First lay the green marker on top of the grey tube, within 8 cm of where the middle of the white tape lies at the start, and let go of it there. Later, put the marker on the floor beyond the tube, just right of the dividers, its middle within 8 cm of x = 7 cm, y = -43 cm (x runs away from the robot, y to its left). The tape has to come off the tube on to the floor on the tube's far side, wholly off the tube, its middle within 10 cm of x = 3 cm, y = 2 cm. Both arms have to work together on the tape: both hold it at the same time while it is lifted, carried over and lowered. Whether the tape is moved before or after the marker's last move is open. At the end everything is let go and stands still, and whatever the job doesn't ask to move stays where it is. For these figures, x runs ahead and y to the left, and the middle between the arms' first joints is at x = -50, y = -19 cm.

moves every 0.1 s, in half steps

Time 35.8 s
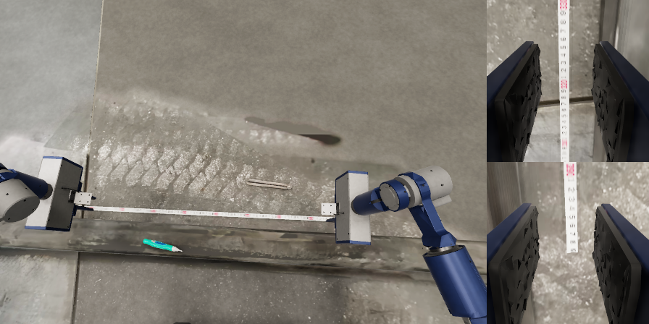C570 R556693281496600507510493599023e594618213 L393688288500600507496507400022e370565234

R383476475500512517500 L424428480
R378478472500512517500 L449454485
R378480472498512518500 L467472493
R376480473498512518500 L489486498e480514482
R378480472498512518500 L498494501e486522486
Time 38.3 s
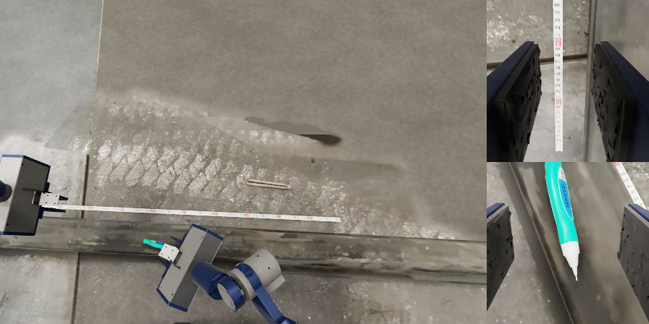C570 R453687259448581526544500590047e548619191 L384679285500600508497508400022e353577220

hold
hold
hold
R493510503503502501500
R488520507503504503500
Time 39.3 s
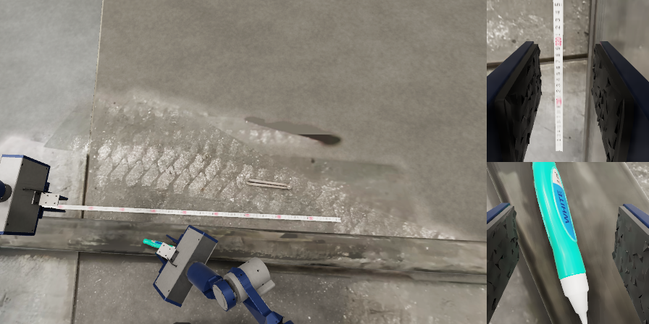C570 R447699261445577531549500587042e544614196 L384679285500600508497508400022e353577220

R496524501
R501514502
R500508500
R500504500500500500460
R498500501500500500460
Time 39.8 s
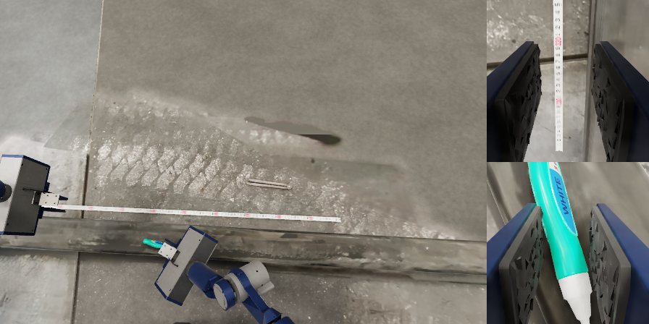C570 R447702262445577532549500587018e543611198 L384679285500600508497508400022e353577220

R498498501500500500481
R500500500500500500486
R500500500500500500486
R500500500500500500486
R500492500
R500486500
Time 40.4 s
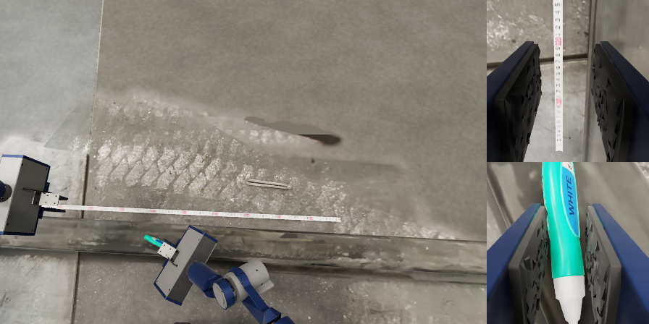C570 R446700262444577531549500587016e543612198 L384679285500600508497508400022e353577220

R503472503
R507460506
R507460508
R507464508
R506480504
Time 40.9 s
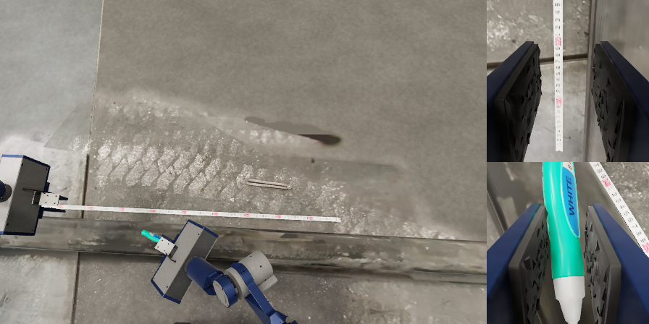C570 R448690264444577532549499587016e545616194 L384679285500600508497508400022e353577220

R503496501
hold
hold
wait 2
R514500508499504498490
R527500513497506497490
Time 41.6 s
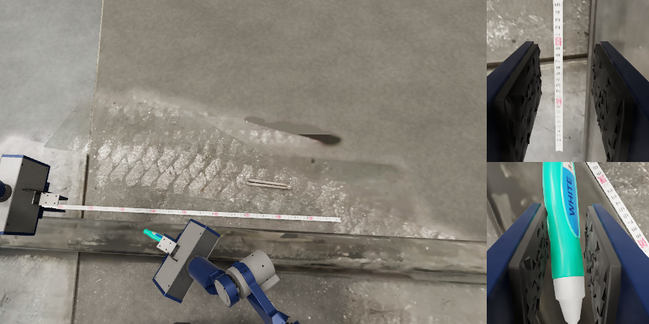C570 R450691265446578532550500586016e546617194 L384679285500600508497508400022e353577220

R558500527495512493490
R584500538492518490490
R602502548490522487490
R608500552489524487490
R611500554489524487490
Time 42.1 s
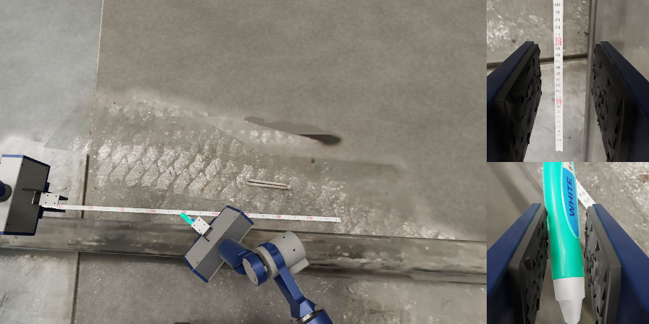C570 R473691275460585533565502576016e551620195 L384679285500600508497508400022e353577220

R613500553490524487490
R613502553490524487490
R612502551489524487490
R613504548493524492490
R612508547498524494490
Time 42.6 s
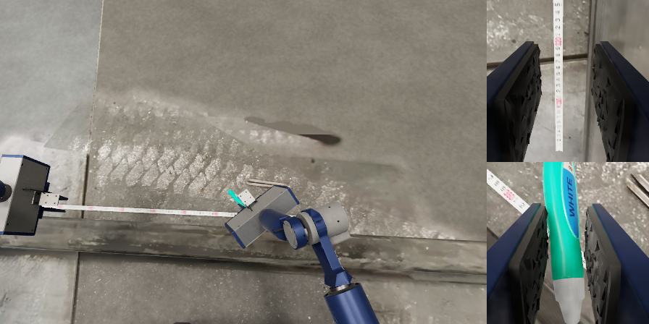C570 R503691289476591534580499560016e558620200 L384679285500600508497508400022e353577220

R614516539501524497490
R614518535503524501490
R618522534503524501490
R616522534504524500490
R616522532505526502490
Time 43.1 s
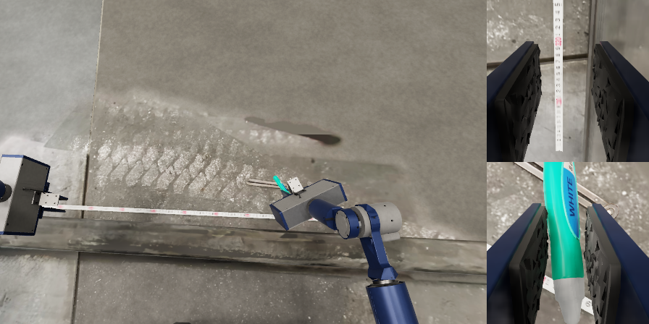C570 R533696298484590541591498540016e569626199 L384679285500600508497508400022e353577220

R616520532503526503490
R614522533505524502490
R609526533507522502490
R585544521510518503490
R563556514514516503490
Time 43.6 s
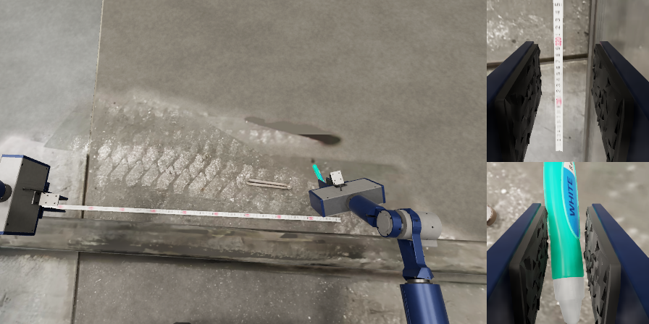C570 R559704306490586550598499521016e579630197 L384679285500600508497508400022e353577220

R539574500519512504490
R521584494523508504490
R511578489517504504490
R508562493512504504490
R505540496507502502490
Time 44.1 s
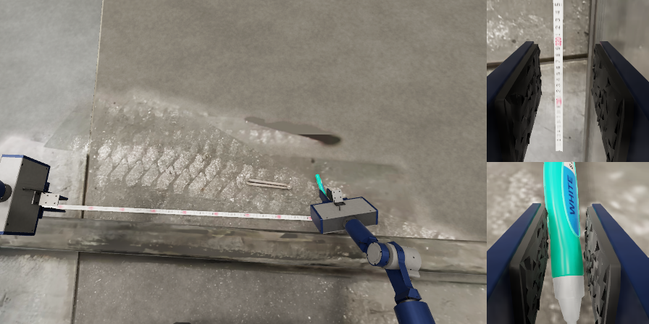C570 R564723304491578562599500515015e583633191 L384679285500600508497508400022e353577220

R503524497
R500512500
R500506500
R500502500500500500524
R500500500500500500524
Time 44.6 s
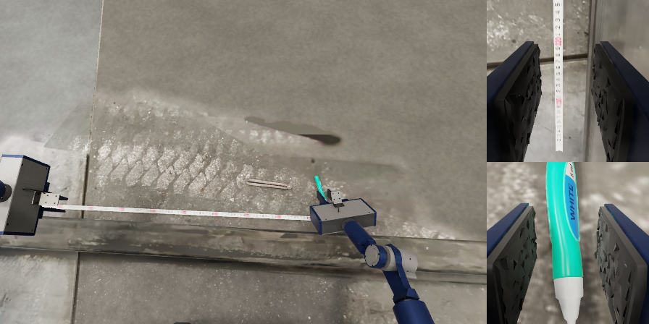C570 R564725304491577563599500515032e584632192 L384679285500600508497508400022e353577220

R500500500500500500512
hold
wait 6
R500490500
R500480500
R506450498495500498500
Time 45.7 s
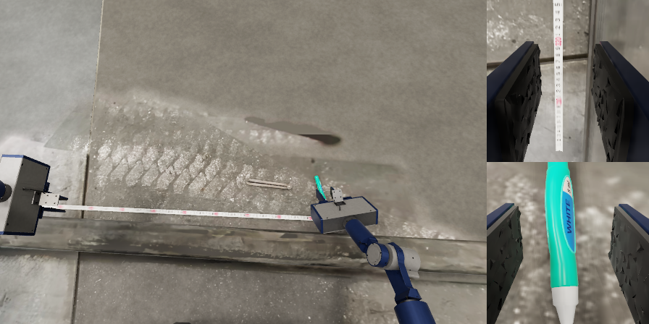C570 R564722304491577563599499516038e583632191 L384679285500600508497508400022e353577220

R509424495489500498500
R516400492480502497500
R522384491474502495500
R525378492473500496500
R526378490471500496500
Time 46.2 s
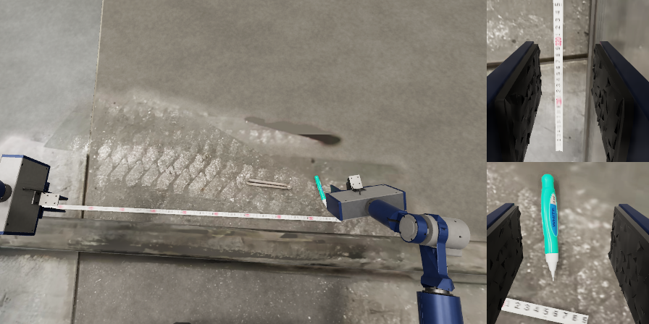C570 R569695301494590544599499516038e580631194 L384679285500600508497508400022e353577220

R519408495480500497500
R513438499489500498500
R506472498493500498500
R503492501
hold
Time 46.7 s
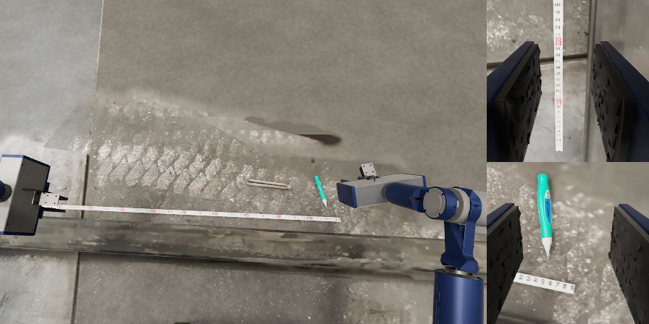C570 R571683301495593537599499516038e580627202 L384679285500600508497508400022e353577220

hold
hold
hold
hold
hold
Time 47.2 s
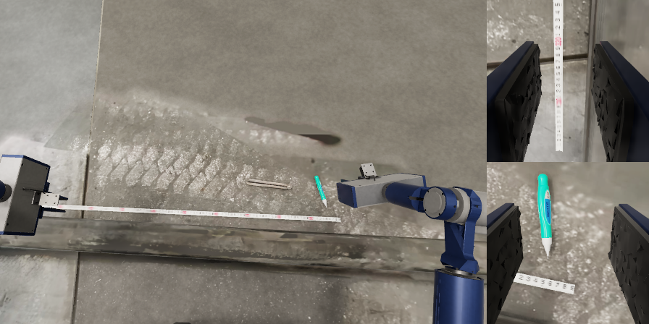C570 R571683301495593537599499516038e580627203 L384679285500600508497508400022e353577220

hold
hold
hold
hold
hold
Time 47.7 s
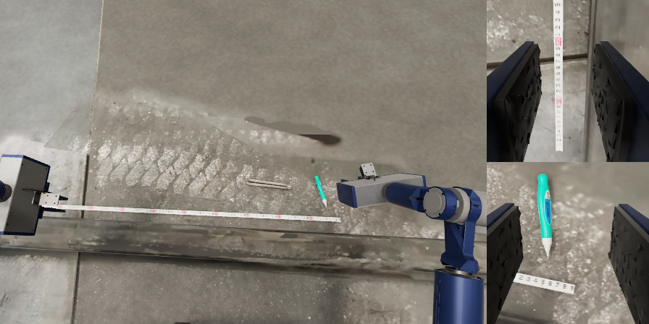C570 R571683301495593537599499516038e580627203 L384679285500600508497508400022e353577220

hold
hold
hold
hold
hold
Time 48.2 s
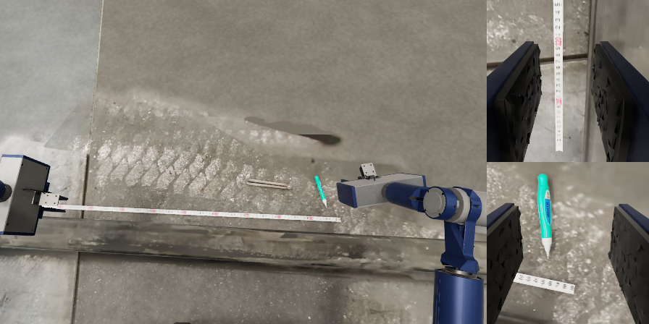C570 R571683301495593537599499516038e580627203 L384679285500600508497508400022e353577220

done
